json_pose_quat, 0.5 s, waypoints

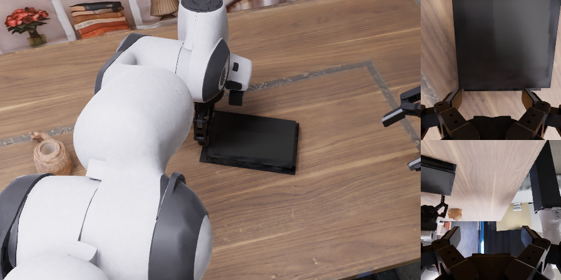R 425 -362 208, 0 87 -50, -100 1 0, 85. L 679 -103 26, -2 -1 -100, -90 43 1, 85. Camera 48 68 888, 56 -16 -81, -27 -96 0
{"right": {"position": [0.425, -0.362, 0.208], "rotation": [0.356, -0.610, 0.613, 0.355], "gripper": 0.085}, "left": {"position": [0.679, -0.103, 0.026], "rotation": [0.011, 0.534, -0.845, 0.001], "gripper": 0.085}}

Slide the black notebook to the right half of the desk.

{"left": {"position": [0.650, -0.166, 0.021], "rotation": [0.023, 0.475, -0.880, 0.010]}}
